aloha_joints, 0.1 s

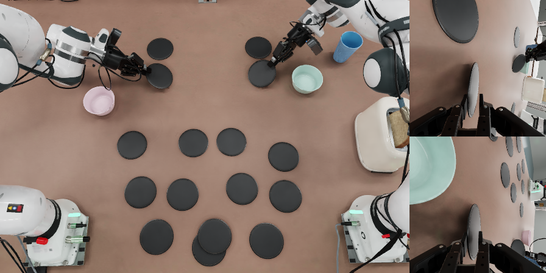R joints 11 60 -3 -70 49 93 136, 590 -241 54, -49 65 -57, -29 50 82, 22. L joints -4 37 -7 -112 -70 125 48, 562 254 59, -4 -82 -57, 1 -57 82, 22. Camera -90 17 1032, 36 1 -93, -1 -100 -2
[-0.067, 0.649, -0.122, -1.956, -1.229, 2.185, 0.840, 0.25, 0.186, 1.040, -0.058, -1.225, 0.849, 1.621, 2.379, 0.24]

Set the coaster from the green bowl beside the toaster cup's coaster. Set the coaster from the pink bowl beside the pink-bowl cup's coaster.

[-0.055, 0.672, -0.105, -1.946, -1.231, 2.179, 0.864, 0.25, 0.162, 1.091, -0.060, -1.154, 0.838, 1.589, 2.381, 0.25]
